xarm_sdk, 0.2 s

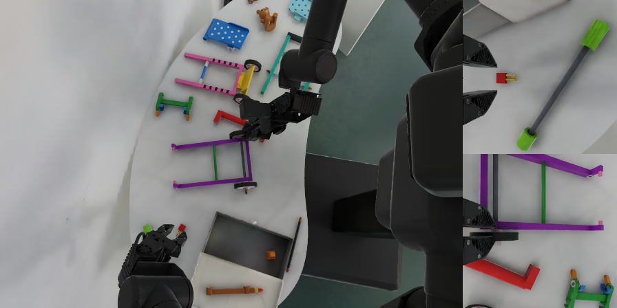R 345 -134 66, 46 14 -88, 30 -95 0, 12. L 483 204 54, -9 -31 -95, 96 -28 0, 32. Camera 329 160 963, 5 -23 -97, -98 -21 0
right.set_servo_cartesian([345.3, -134.0, 66.1, 179.9, -28.9, 17.4])
right.set_gripper_position(95)
left.set_servo_cartesian([482.7, 204.2, 54.5, -179.8, 19.0, 73.6])
left.set_gripper_position(253)

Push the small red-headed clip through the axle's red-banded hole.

right.set_servo_cartesian([345.5, -134.0, 66.3, 179.9, -28.9, 17.4])
right.set_gripper_position(0)
left.set_servo_cartesian([479.2, 197.5, 55.9, -180.1, 10.4, 73.1])
left.set_gripper_position(255)
